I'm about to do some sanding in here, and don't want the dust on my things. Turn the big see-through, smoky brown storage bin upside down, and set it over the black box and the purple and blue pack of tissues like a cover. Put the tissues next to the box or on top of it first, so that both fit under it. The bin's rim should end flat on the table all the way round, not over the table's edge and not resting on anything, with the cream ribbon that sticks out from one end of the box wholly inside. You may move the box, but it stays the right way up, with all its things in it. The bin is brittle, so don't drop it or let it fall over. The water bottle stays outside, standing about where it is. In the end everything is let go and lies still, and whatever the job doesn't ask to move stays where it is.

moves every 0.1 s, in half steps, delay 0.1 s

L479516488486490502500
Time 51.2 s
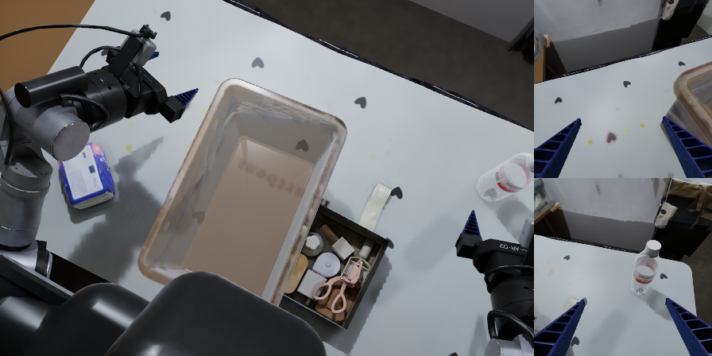C577 R593716283517555581598497481104e567691166 L453722350556559558572499431103e390708258

L458534476473480504500
L449538476472478507500
L448540474470478507500
L448538474471476505500
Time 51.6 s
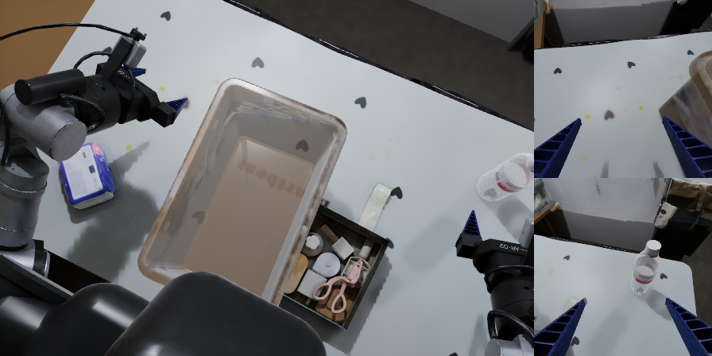C577 R593716283517555581598497481104e567691166 L445728345547571553581489442103e389707258

L445538473473474504500
L442540472473472504500
L444540471476470505500
L444540471479468503500e478492482
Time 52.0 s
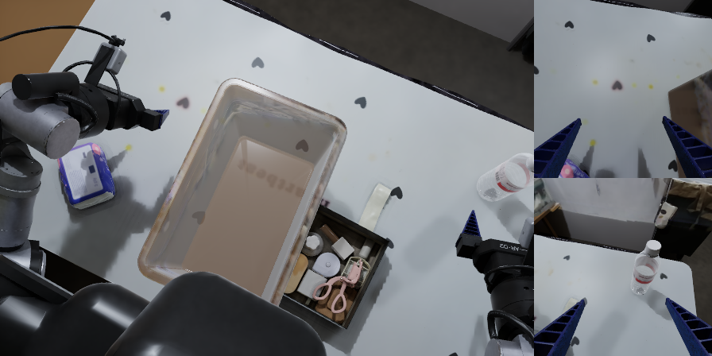C577 R593716283517555581598497481104e567691166 L434736340535582546591482463103e387707257

L445540468479466503500e474490477
L443538467480468505500
L445536468483470506500
L462522480491480504500
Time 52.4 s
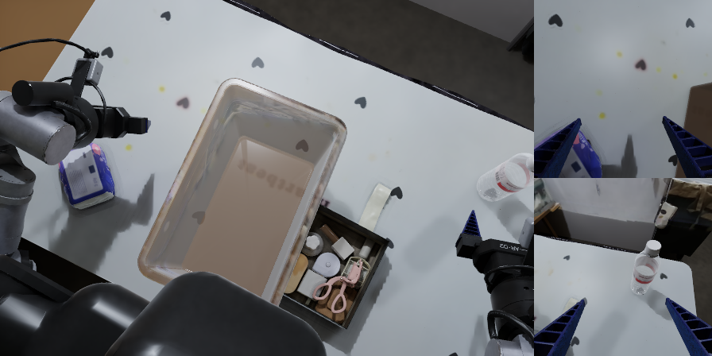C577 R593716283517555581598497481104e567691166 L422744334522589540597481489103e384705253

L460520481491482504500e472482487
L445524477488474508500e463478487
L452524478491480509500
L454522478491482509500
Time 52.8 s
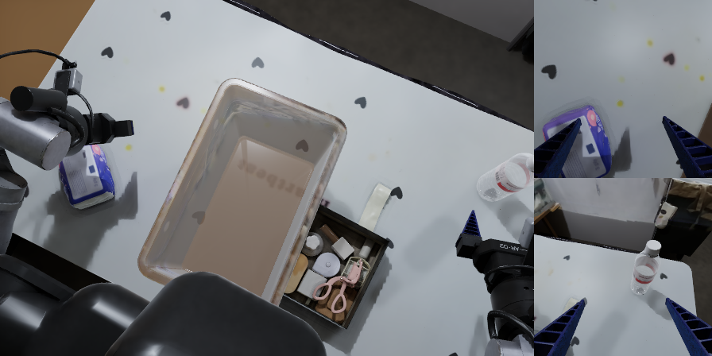C577 R593716283517555581598497481104e567691166 L413749330512592537599484506103e380703250

L444520476492478511500
L443518478492480511500e468476489
L467510487494488505500e465470497
L473510489496492506500
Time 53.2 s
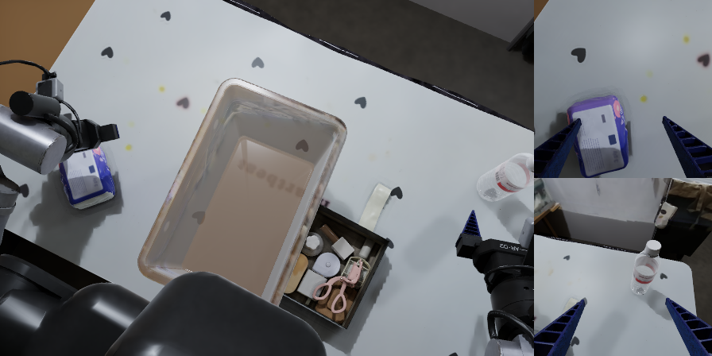C577 R593716283517555581598497481104e567691166 L403752326502594533597491521103e377701248

L472512487496490506500
L470510488496490506500
L475508490495492504500e476476500
L480508492495494504500e471472505
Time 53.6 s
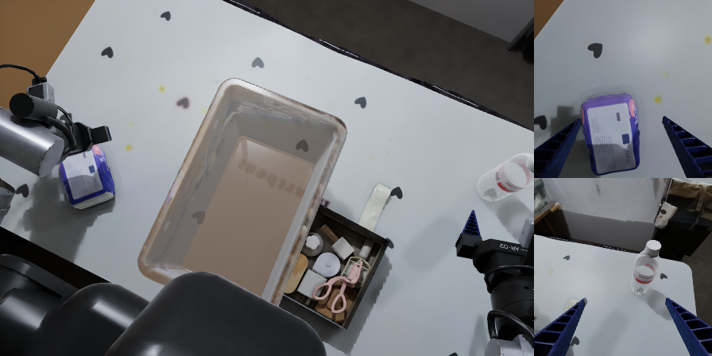C577 R593716283517555581598497481104e567691166 L398753324497595531596495526103e375699247

L481506493498496505500
L486506493497496504500
L486504493
L488504493499496503500e481480502
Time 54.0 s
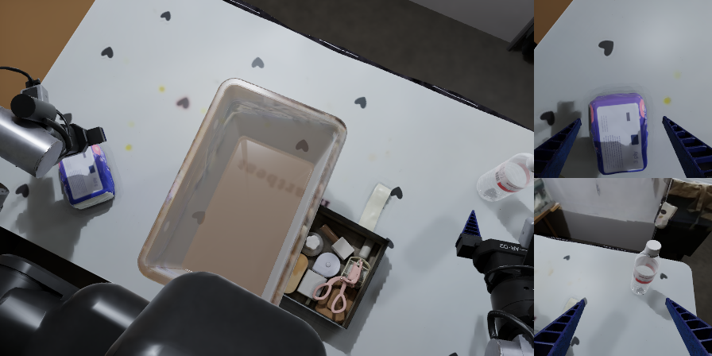C577 R593716283517555581598497481104e567691166 L394755323493596529595498530103e371695248

L487504495499494503500e479476503
L491504495
L496504497
L498502496
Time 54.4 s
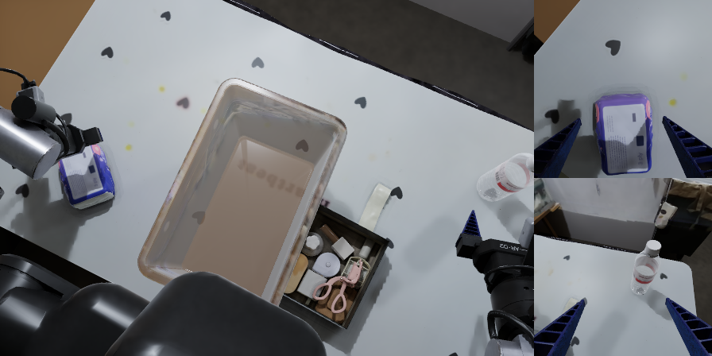C577 R593716283517555581598497481104e567691166 L393755322491595528594499533103e368693248

hold
hold
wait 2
L504526489497500499500
L508546480495500498500
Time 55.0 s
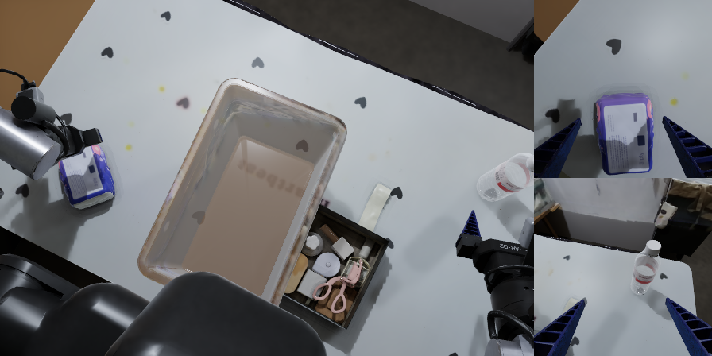C577 R593716283517555581598497481104e567691166 L392755322491596528594500533103e368693248

L509548478493500499500
L505536487
L505532491
L503528492
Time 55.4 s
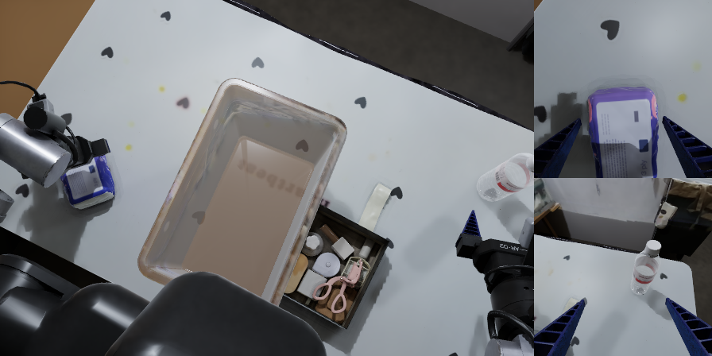C577 R593716283517555581598497481104e567691166 L394764318492596525594500533103e370695246

L501522493497500499500e500500500
L500518496e499498503
L498514496
L500512496
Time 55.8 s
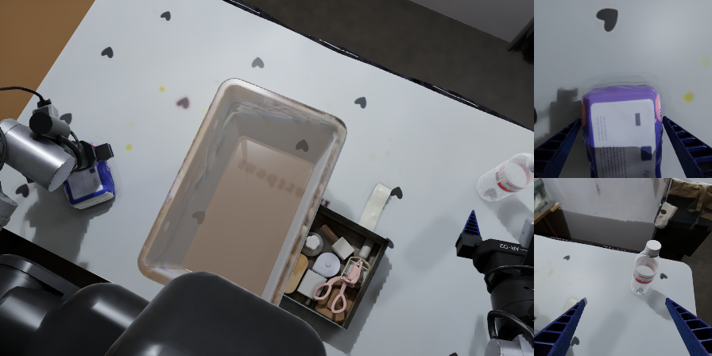C577 R593716283517555581598497481104e567691166 L395768317492597524595499533103e371696245

L500512496
L501514497
L499512498
L499508498
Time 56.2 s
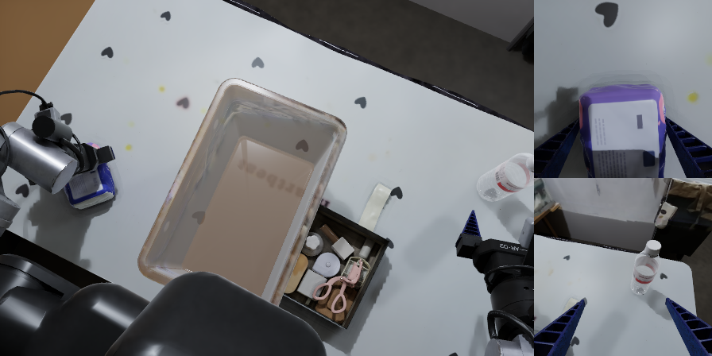C577 R593716283517555581598497481104e567691166 L395771317492597524594500533103e371696245

hold
hold
hold
hold
L500500500498500501460
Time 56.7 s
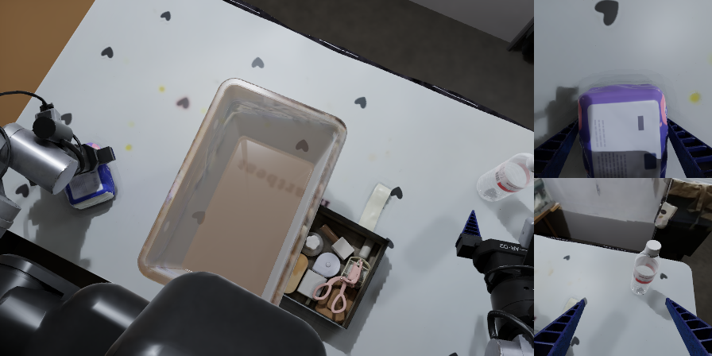C577 R593716283517555581598497481104e567691166 L395771317492597524594500533103e371696244

L500500500498500501460
L501500502500500500462
L500498500500500500472
L500498500500500500473
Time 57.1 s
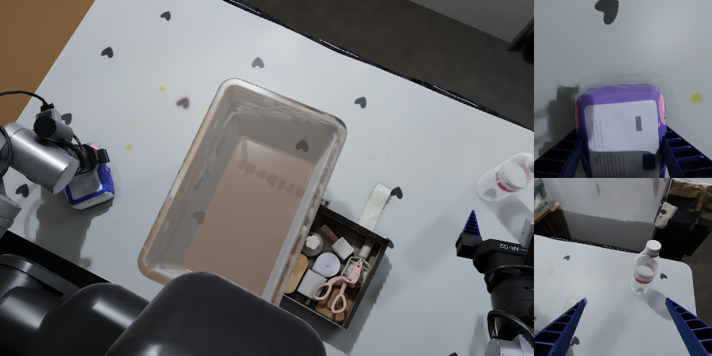C577 R593716283517555581598497481104e567691166 L395772317492597524594500533078e371696245

L500500500500500500473
L500500500500500500473
L508474503499504498490
L517448508496510497490
L529434519498518496490
L542432524497522495490
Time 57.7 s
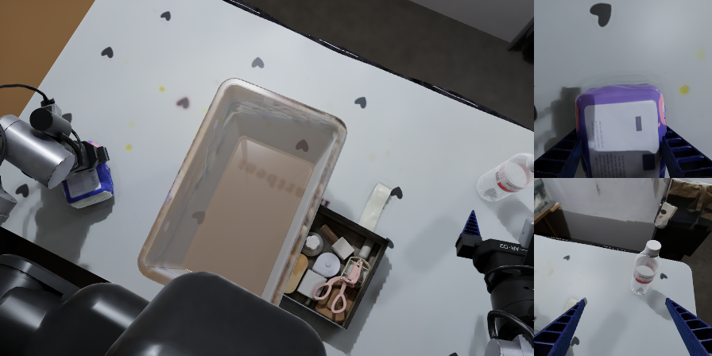C577 R593716283517555581598497481104e567691166 L397765317494598521596499528078e370694248

L548430526497526495490
L549428530497528495490
L555424527497528493490e487450570
L559420527498530492490e486438573
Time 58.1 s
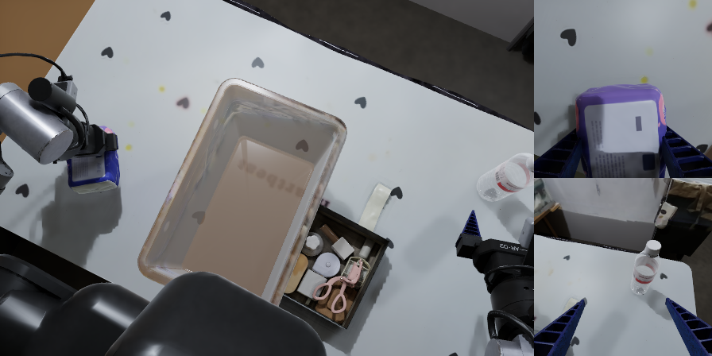C577 R593716283517555581598497481104e567691166 L407751321503598518600495509078e369690259

L564422523498530492490
L572422517499530489490
L578422514501530488490e506450559
L581422512503528488490e506440559
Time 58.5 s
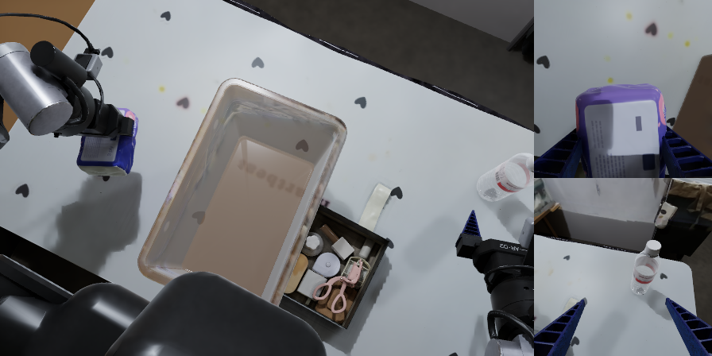C577 R593716283517555581598497481104e567691166 L422734325514598515598488487078e369680273

L580426511505526487490
L585428506505526487490
L587430501507526486490e520454548
L590430499507524486490e519448544
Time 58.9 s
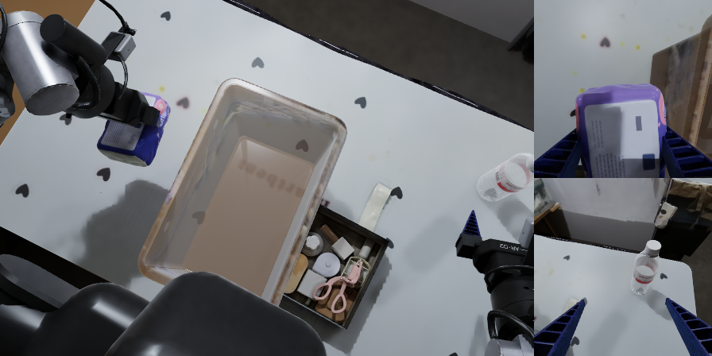C577 R593716283517555581598497481104e567691166 L440718326527596513592479467078e373672284

L575446495506522490490
L566460491505520491490
L563466488504520494490e524474528
L541478494505512496490e510468517
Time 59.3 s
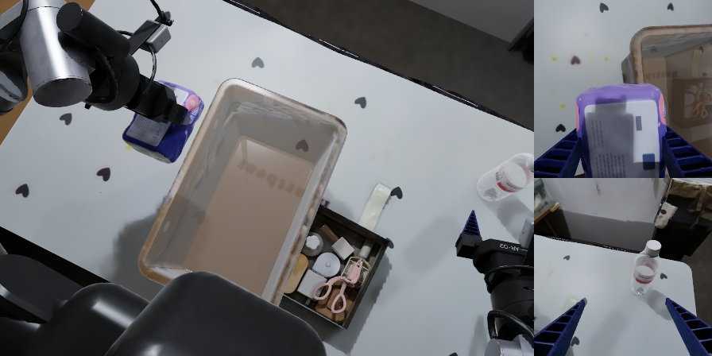C577 R593716283517555581598497481104e567691166 L455708324536593511584474452078e378665292

L540482490505512497490
L554480479504520498490
L567474477505522497490
L542484487504514498490e522480518
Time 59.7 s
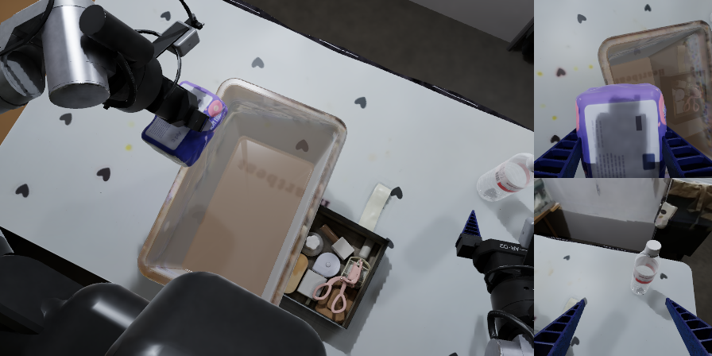C577 R593716283517555581598497481104e567691166 L465703321539592510577474442078e383662297

L541488485504516498490e521478517
L552490475507520501490
L567488468507524501490
L542492480504516500490
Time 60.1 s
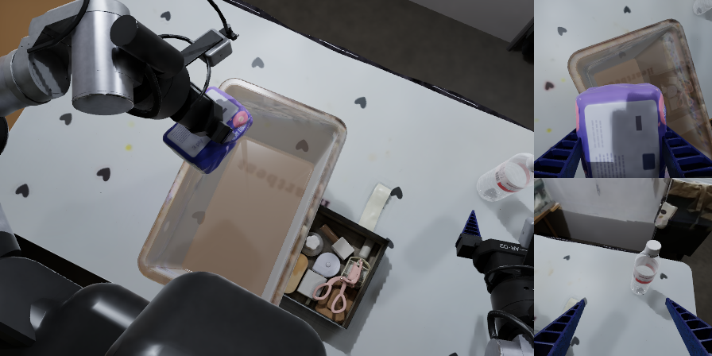C577 R593716283517555581598497481104e567691166 L474701318540591509570476433078e390660301

L541494478505514502490e532484516
L552498469506520504490e547480520
L563498461508526503490
L538500478505516502490
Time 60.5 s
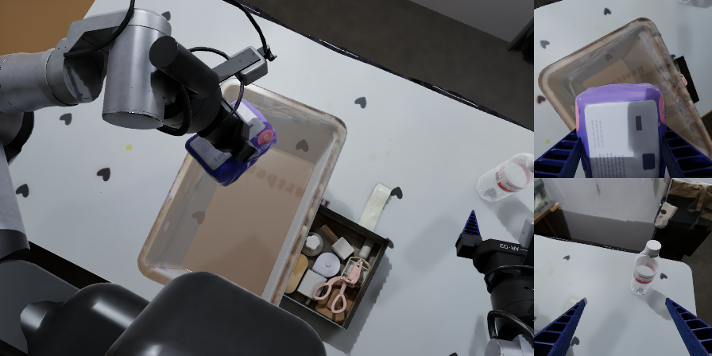C577 R593716283517555581598497481104e567691166 L486700311539592507559480421078e400657306

L537500476506516504490
L549504468507520506490e557480513
L562504457507524506490e566476513
L534502477504514505490
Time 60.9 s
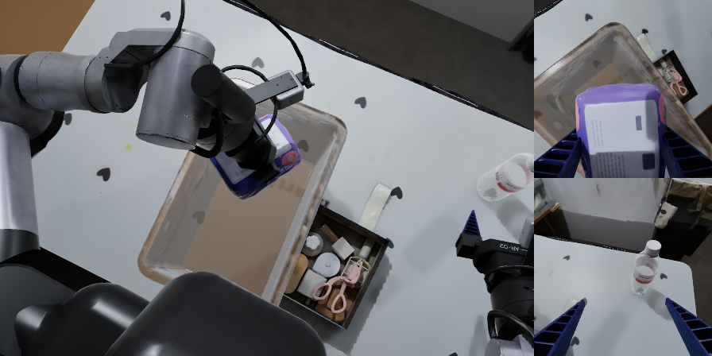C577 R593716283517555581598497481104e567691166 L496700304538593505548486413078e411656308

L535502477506516504490
L549504468507520506490
L561504456507524506490e572478502
L534502477505514502490e536472501
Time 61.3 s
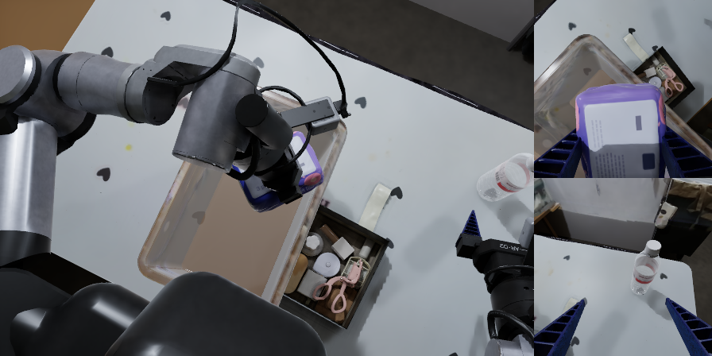C577 R593716283517555581598497481104e567691166 L505701298535594505536491407078e423654309

L534502477506514504490
L549504468507520506490
L562502457507526506490
L533502480506514504490
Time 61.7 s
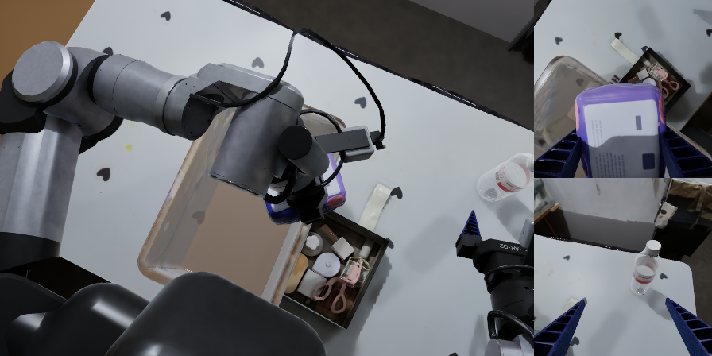C577 R593716283517555581598497481104e567691166 L514702291533594504522496403078e434650308

L534504479506512504490e540478490
L549508468507520506490e558476482
L558506459507526506490
L555514463509524505490
